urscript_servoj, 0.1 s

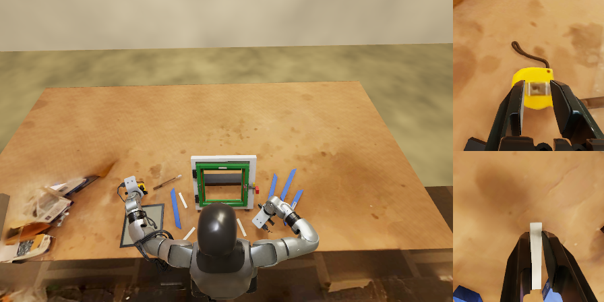R joints -34 -74 36 -13 -8 -18 77, 178 -188 12, -18 19 -96, 73 69 0, 12. L joints -38 69 -3 41 -59 43 -5, 334 442 50, 68 27 -68, 38 -93 1, 27. Camera -81 -14 1034, 55 0 -84, 0 -100 0
servoj([-0.5920, -1.2949, 0.6358, -0.2290, -0.1352, -0.3149, 1.3475]) # right
rq_move(219) # right
servoj([-0.6678, 1.2109, -0.0505, 0.7081, -1.0380, 0.7552, -0.0894]) # left
rq_move(171) # left

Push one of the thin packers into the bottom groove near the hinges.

servoj([-0.6166, -1.3563, 0.6244, -0.2772, -0.0608, -0.2898, 1.3574]) # right
rq_move(255) # right
servoj([-0.3035, 1.1610, 0.1679, 0.3413, -1.1317, 0.4540, -0.0306]) # left
rq_move(184) # left
